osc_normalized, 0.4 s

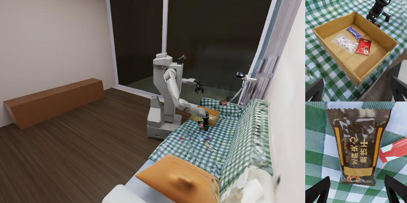R 540 -290 25, 19 1 -98, 1 100 1, 75. L 427 193 323, 34 -75 -57, -88 -46 9, 89. Base. Camera 314 -1976 1154, -26 86 -43, 96 29 0

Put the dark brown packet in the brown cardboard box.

[0.012, -0.007, -0.084, -0.017, 0.004, 0.006, -0.54, 0.000, 0.000, 0.000, 0.000, 0.000, 0.000, -0.98, 0.000, 0.000, 0.000]
